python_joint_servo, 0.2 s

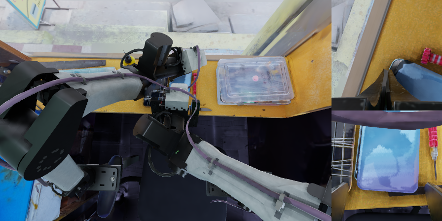R joints 62 91 36 -3 51 47, 244 -38 33, 84 -7 -53, -4 -100 6, 86. L joints -34 117 60 24 22 35, 399 -69 27, 44 -75 -50, -89 -32 -32, 0. Camera 115 -21 570, 21 3 -98, 4 -100 -3
right.servo_j([1.080, 1.586, 0.634, -0.059, 0.889, 0.815])
right.gripper.move(0.086)
left.servo_j([-0.587, 2.038, 1.046, 0.422, 0.388, 0.611])
left.gripper.move(0.000)

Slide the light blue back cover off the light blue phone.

right.servo_j([1.062, 1.598, 0.614, -0.063, 0.882, 0.806])
right.gripper.move(0.087)
